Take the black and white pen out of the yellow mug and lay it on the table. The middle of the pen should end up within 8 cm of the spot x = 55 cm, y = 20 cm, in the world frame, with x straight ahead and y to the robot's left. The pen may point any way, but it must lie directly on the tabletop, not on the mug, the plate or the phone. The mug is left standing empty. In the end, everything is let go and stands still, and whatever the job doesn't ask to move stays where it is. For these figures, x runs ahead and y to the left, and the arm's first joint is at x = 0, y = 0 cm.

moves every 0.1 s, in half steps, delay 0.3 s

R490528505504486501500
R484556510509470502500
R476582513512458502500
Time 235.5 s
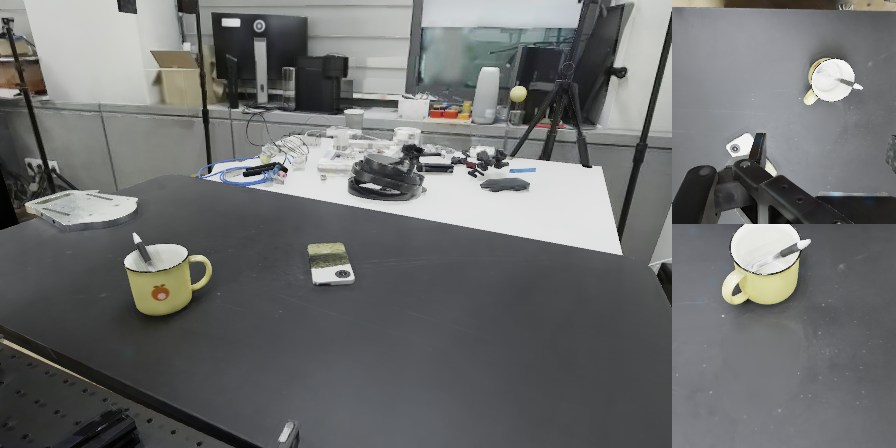C524 R450502384496600496409498542088e403415279

R470596514513452503500
R467598514515450505500
R467596514516450506500
R467594514518450507500
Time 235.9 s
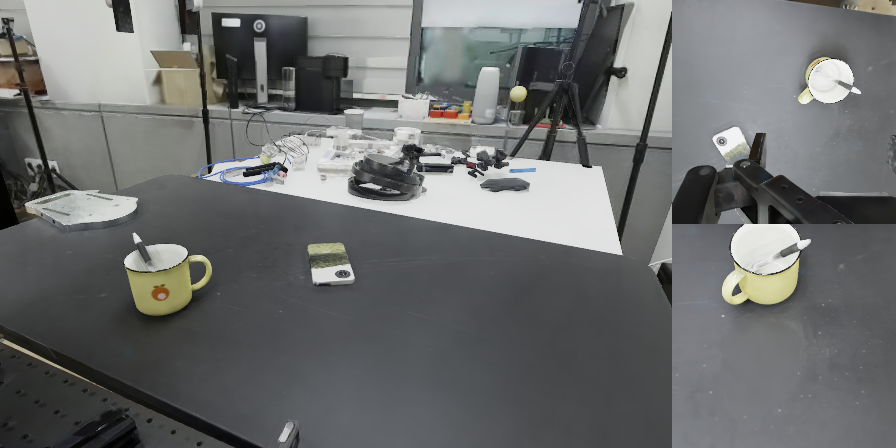C524 R448509386497600498404497528088e404415279

R467592514518450507500
R467592514518450507500
R467594517515450507500
R467594517515450507500
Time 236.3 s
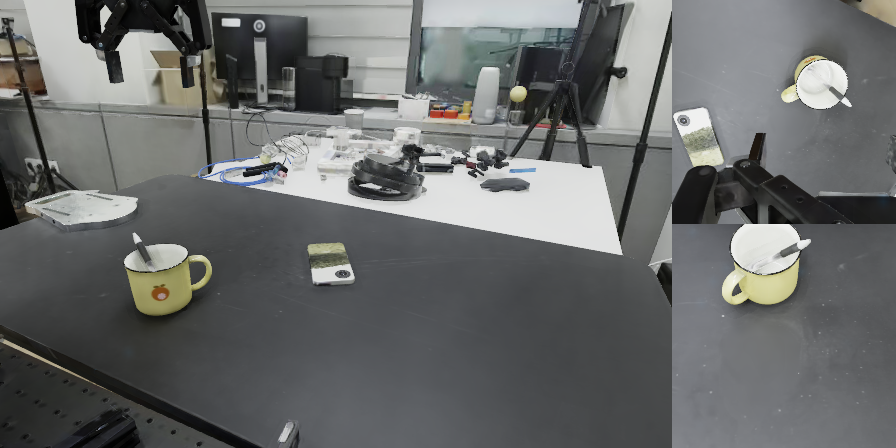C524 R444524388495600504400495503088e407414280

R469594518516450506500
R470596517516450506500
R472596518515450505500
R473596516515450505500
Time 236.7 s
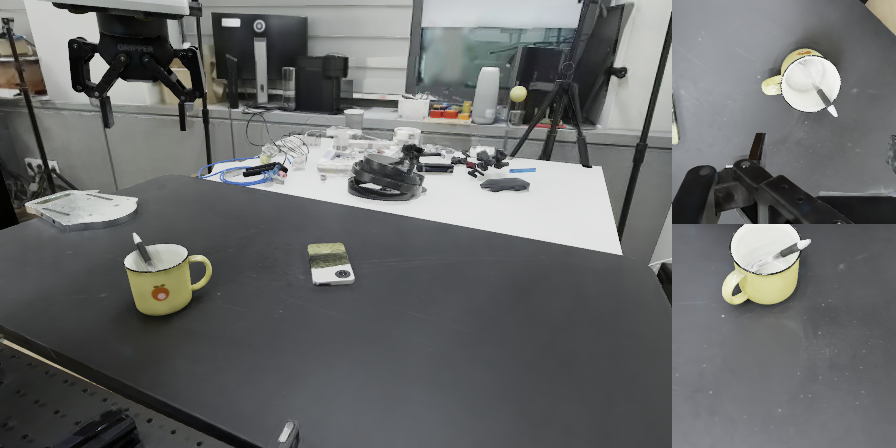C524 R439537390491599509403493477088e413413286

R474596518513450503500
R480592517514454502500
R486582517511458499500
R493570515510464498500
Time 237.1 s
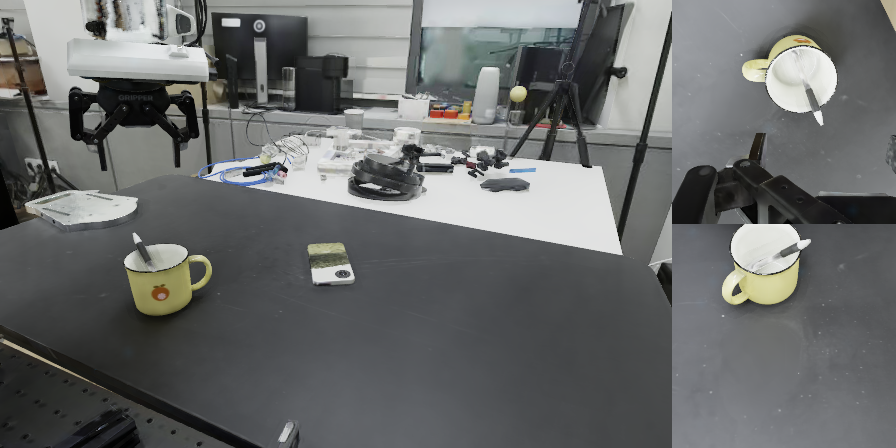C524 R433551392485598514413493452088e418411297

R503544515507476495500
R506534518507480495500
R504528520507484498500
R503526518508484499500
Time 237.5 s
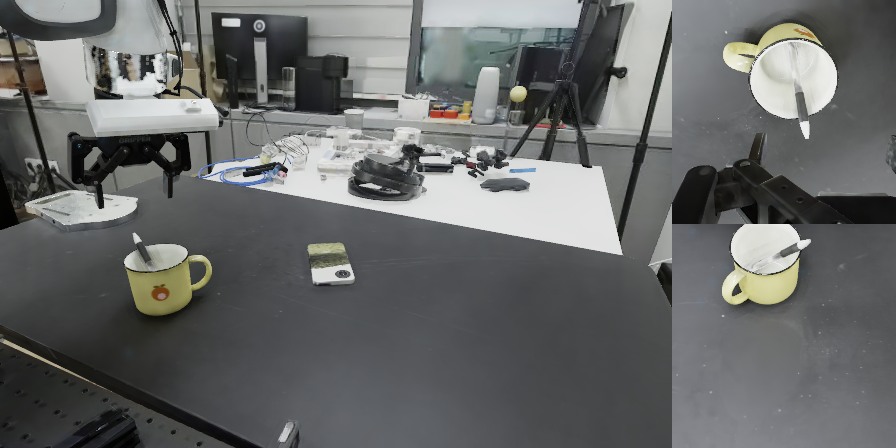C524 R429563393480597515424494435088e419412312

R504524517507486498500
R505522515504488498500
R505520515504488498500
R503518515506490500500
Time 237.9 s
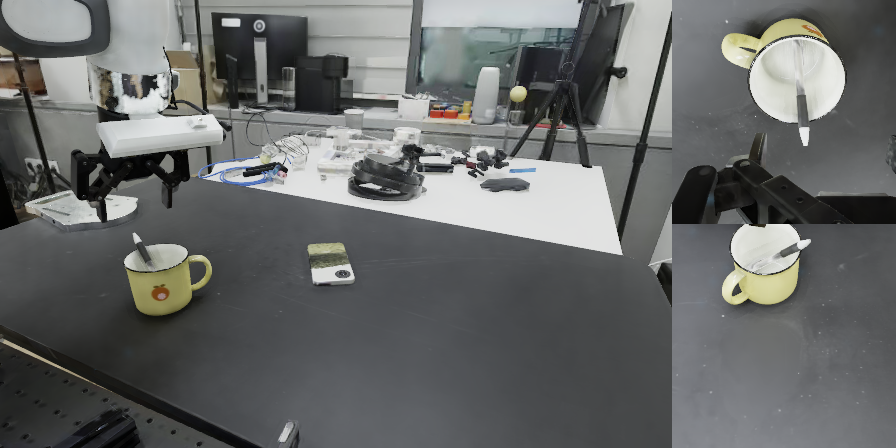C524 R428567394479596516430496428088e417413320

R498518514504490501500
R497512513504492501500
R497506513502494501500
R497502513
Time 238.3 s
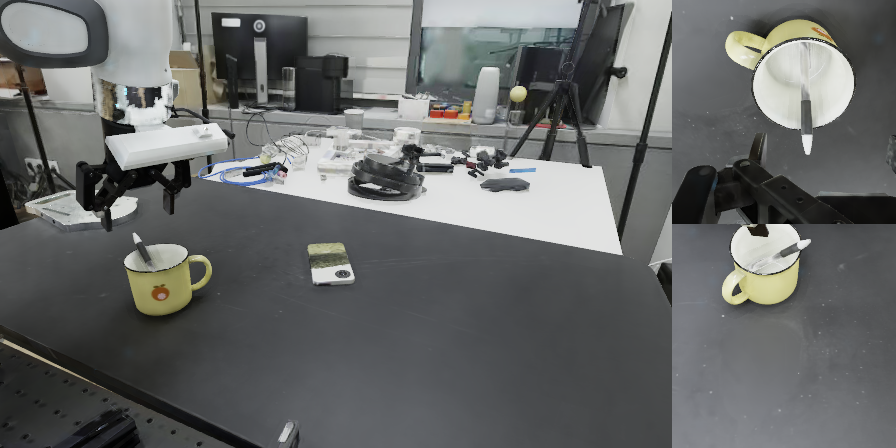C524 R428571394479596516434498425088e415414325

R495498512
R497498510
R496498507
R496498507
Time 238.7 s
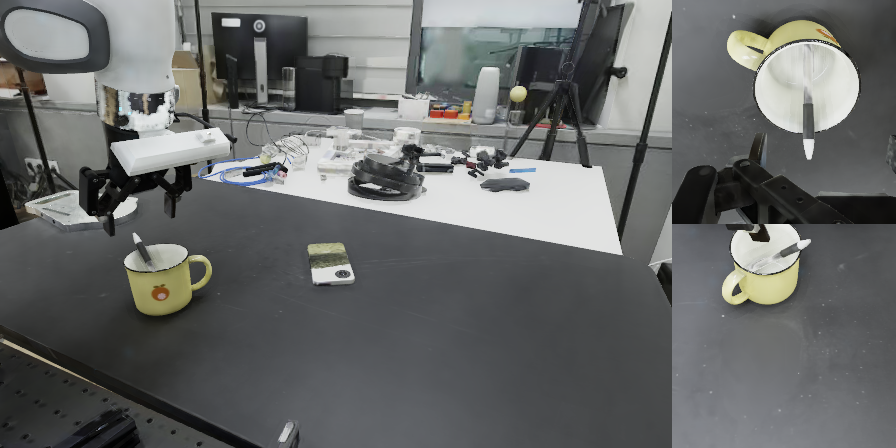C524 R429572395479596516436498423088e414415327

R499500504
hold
hold
hold
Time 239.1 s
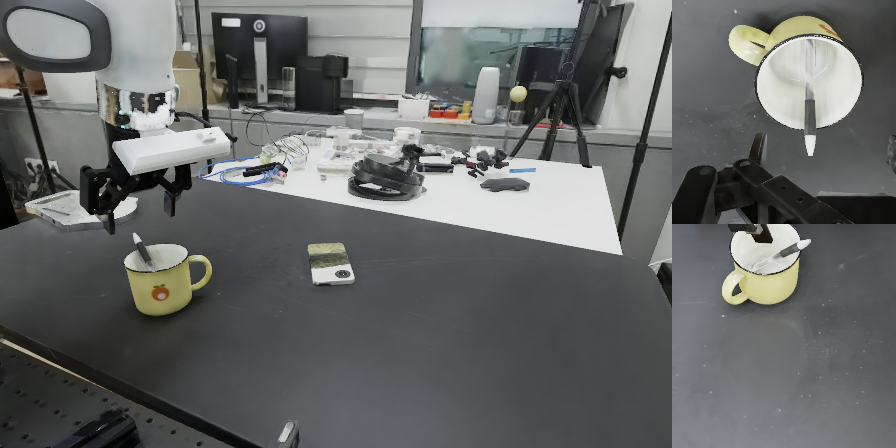C524 R428572396478596516437498422088e414415327

hold
hold
R507512498502502501460
R512526495502502501460
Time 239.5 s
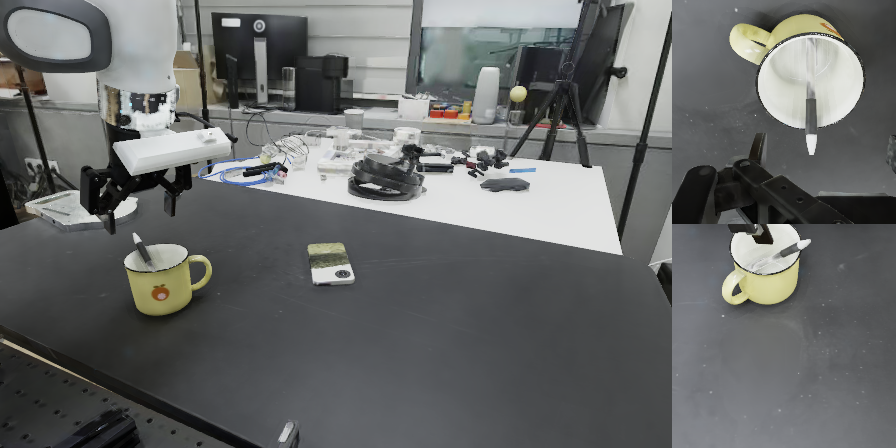C524 R428572396478596516437498423088e413415328

R511548496500502500460
R510560501498500499460
R507564504497500497467
R507550504497500497477
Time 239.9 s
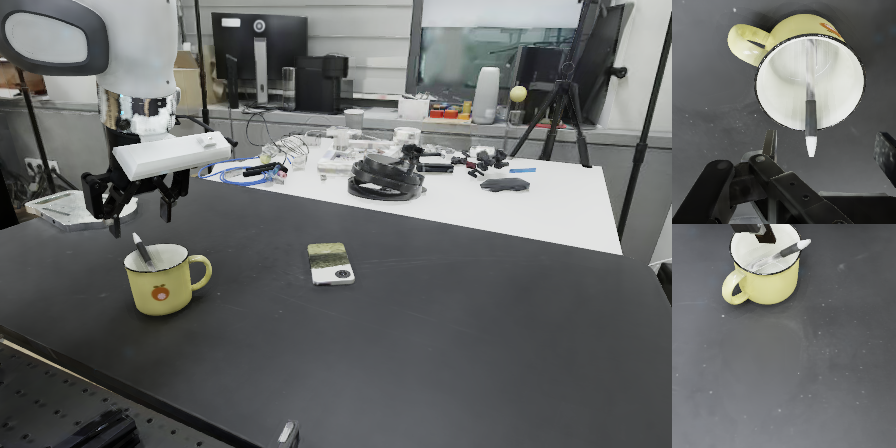C524 R428573395477596518436499423068e413416330

R509544505497500497487
R509536505
R509530505
R509526502
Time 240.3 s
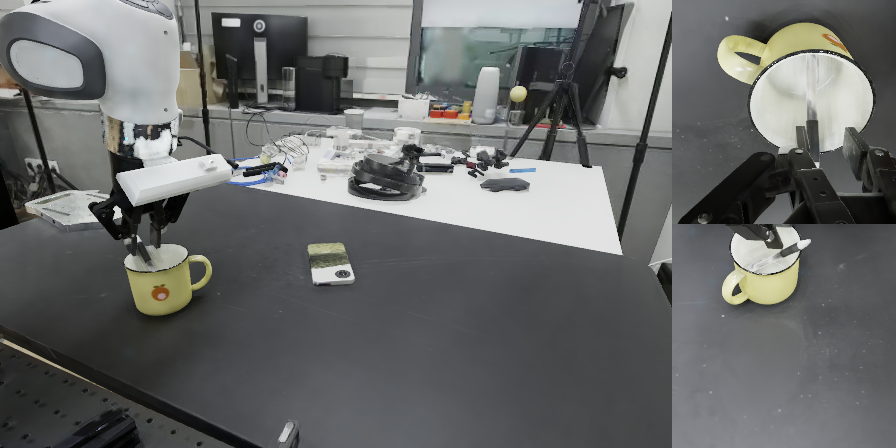C524 R428581395477596517436498423031e410420339

R509524502
R507522501
R507522501
R507520501
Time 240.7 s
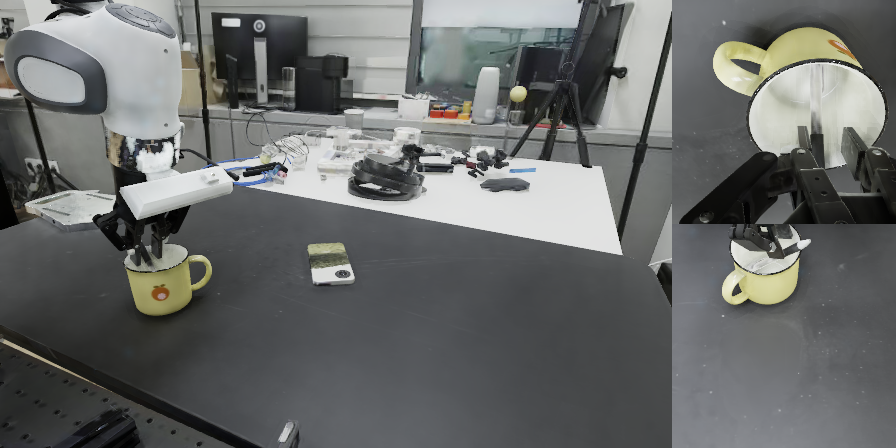C524 R428585396478596517436498423030e408423344

R508514499
R508508499
R508504499
R508500499
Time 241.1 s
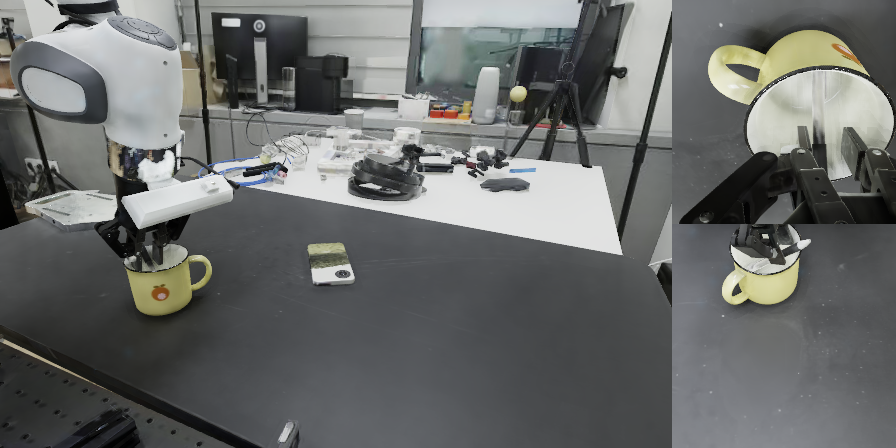C524 R427588396478596517436498423030e407425347

R508500499
R507498498
R504498498
hold
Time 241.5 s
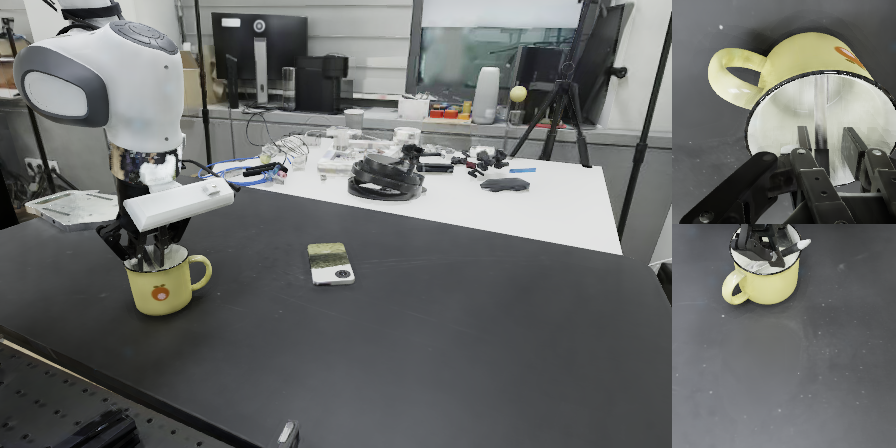C524 R428589396478596516436498423030e407426348

hold
hold
hold
hold
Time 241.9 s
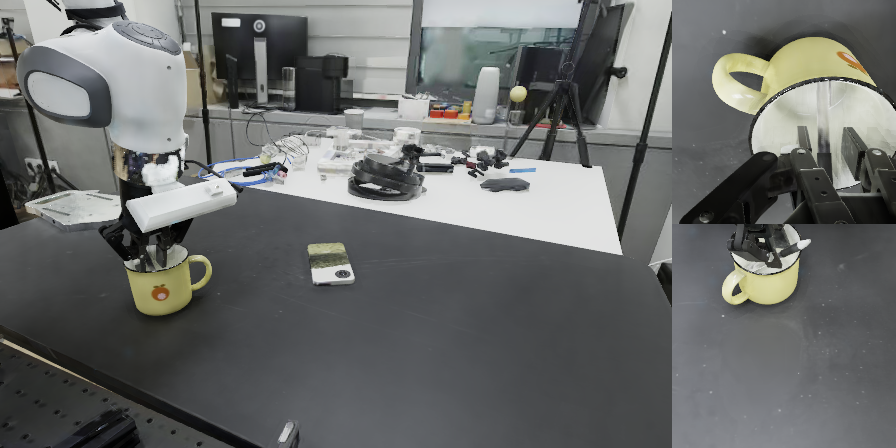C524 R429589396478596517436498423030e408426348

hold
R501500498500500500470
R501500498500500500470
R500500500500500500474
R500500500500500500484
R501500498500500500490
R501500498500500500490
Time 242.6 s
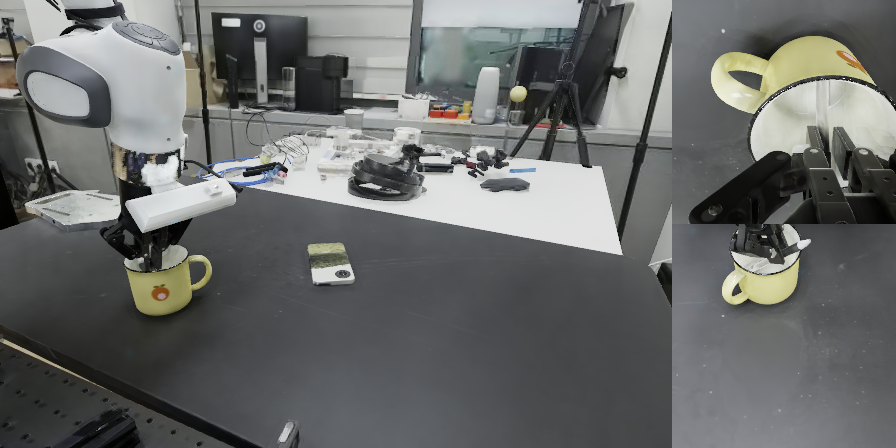C524 R428589396478596517436498423012e408426348

R497452503500500500490
R493402505
R489356507
R482324506
R475360495506504502490
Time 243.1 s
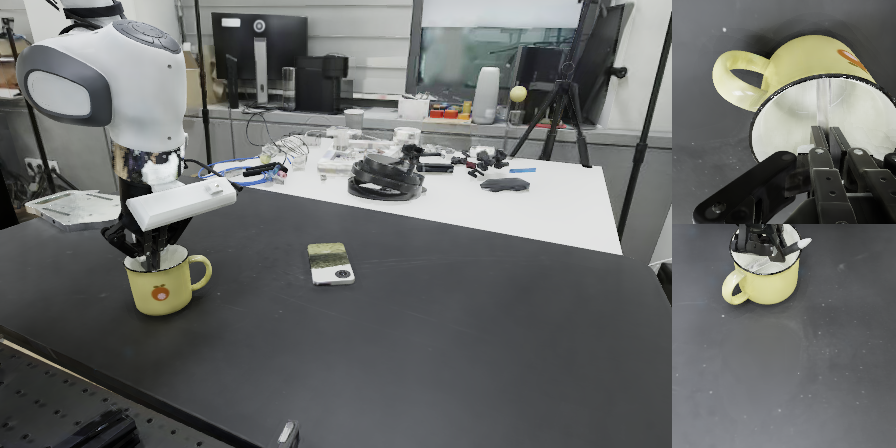C524 R429588397478596516437498423010e408425346

R473408482506506505490e543454366
R477454475503504505490
R487486476
R492500482
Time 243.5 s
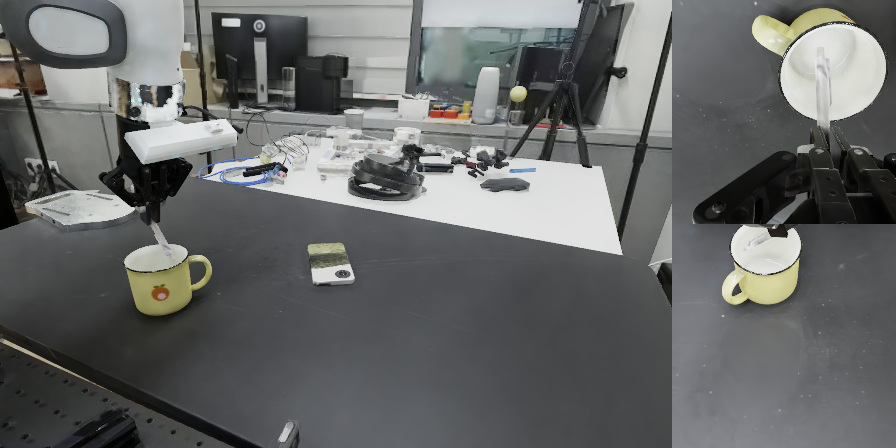C524 R429569401479596516437499422010e414416328

R492504488
R492502491
R494502492
R498500496
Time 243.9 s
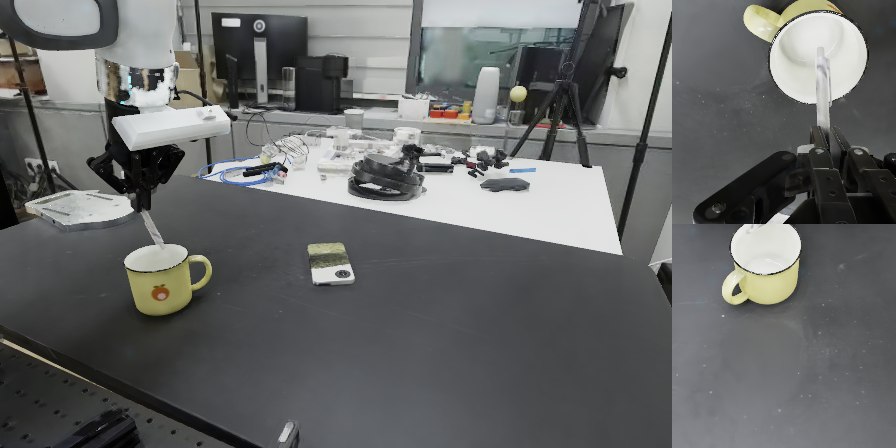C524 R428565399477596518437499423010e417413320

hold
hold
hold
hold
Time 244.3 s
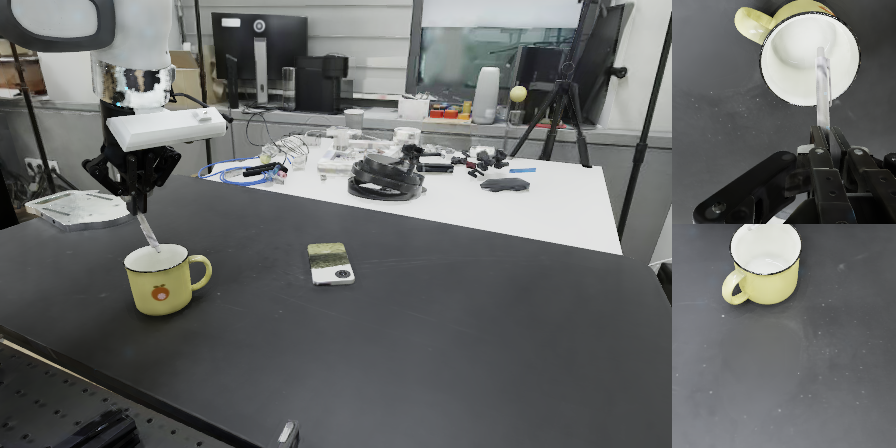C524 R427565398477596516436498423010e417413320

hold
hold
hold
hold
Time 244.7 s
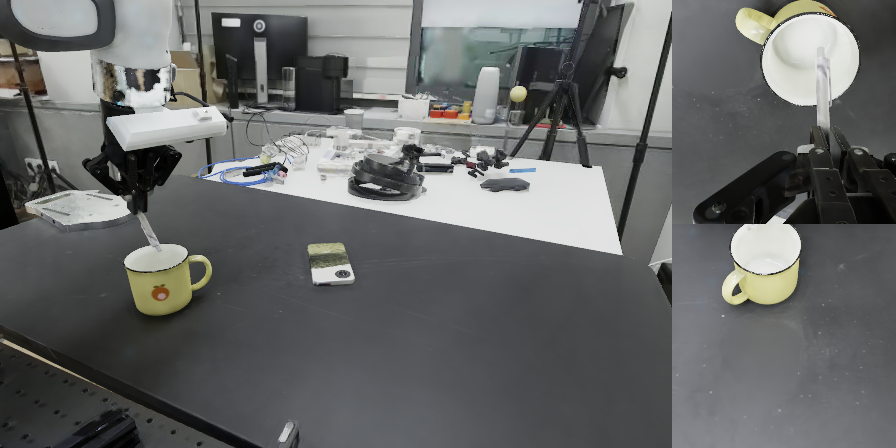C524 R427565398477596517436498423010e417413319

R497502529492500491490
R493504557486500483490
R489506577483500477490
R486518596480502475490
R487532599477502472490
R490542594472502474490
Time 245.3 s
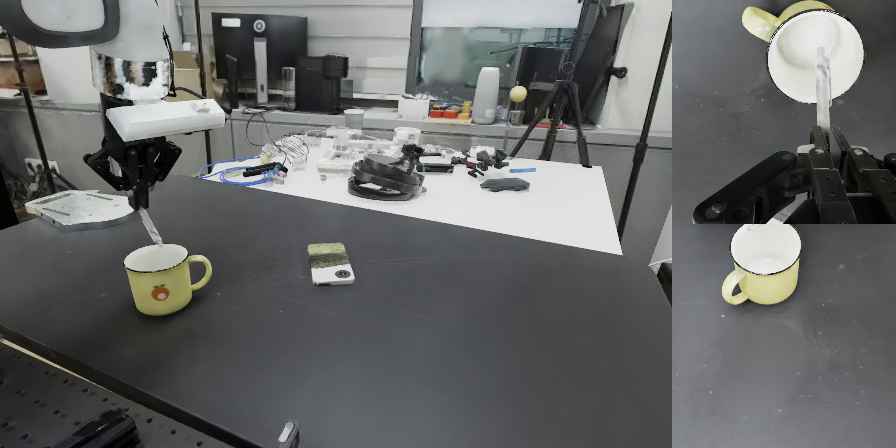C524 R427564401482597514436499423009e416413320

R493552594471502473490
R499556597469502471490
R503558592469502471490
R503564592471502470490
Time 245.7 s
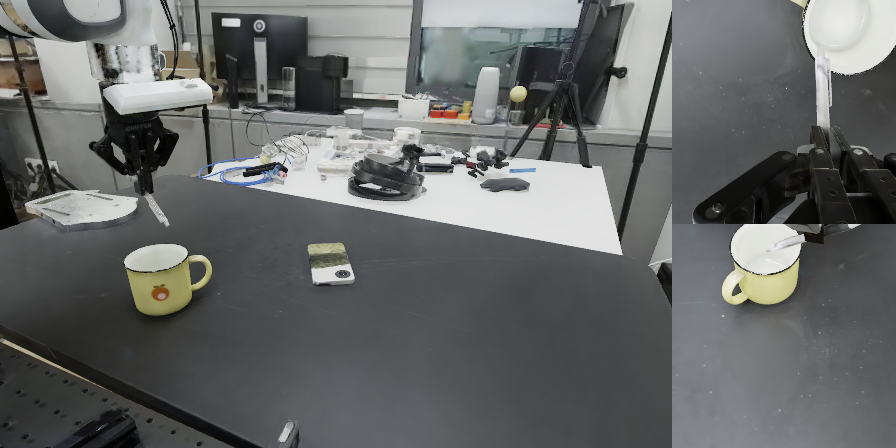C524 R423564414494600507436501423009e411416329

R503570592469500468490
R503570586471500470490
R502580584469500468490
R502588581469500468490
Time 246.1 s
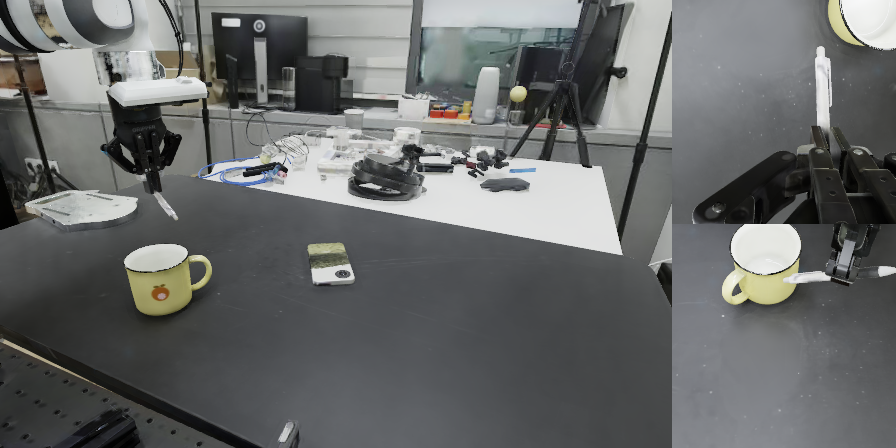C524 R422568426506600496436501423009e403423342

R503590574469500468490e445632608
R503600568469500468490e452644606
R499608560471500470490
R497610550471502473490
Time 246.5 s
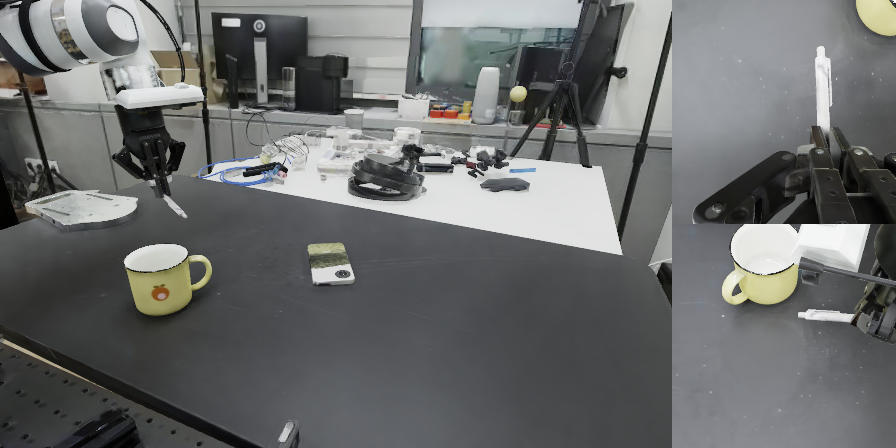C524 R421575437519597485436500423009e394435355

R497594534477502481490
R496590523483502489490
R497582513488502495490
R496576505488502498490
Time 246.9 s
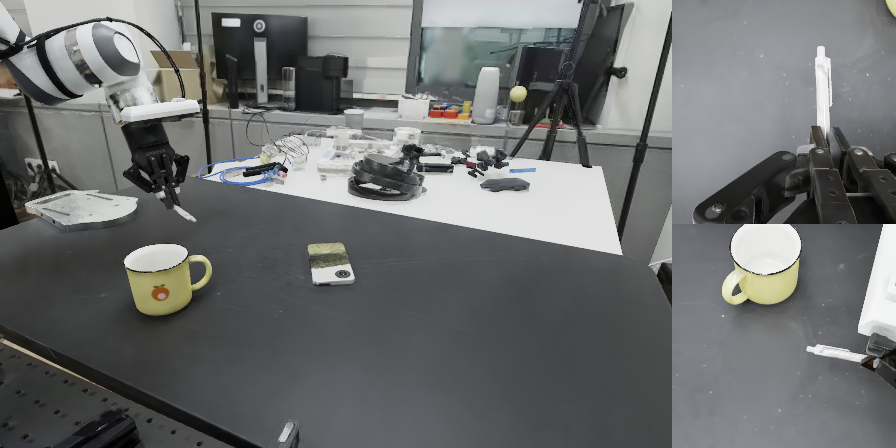C524 R422584445533591475436502423009e387450366

R496570499489502501490
R492566494489504504490
R491562492489504504490
R488560490489504504490
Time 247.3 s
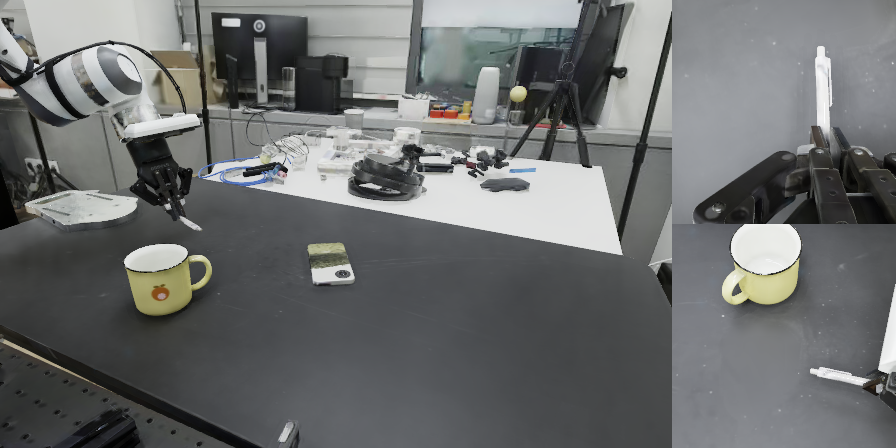C524 R422591449538589473437504423010e385460370

R488558490490504505490
R486560488490504505490
R488558487490504505490
R486554485490504505490
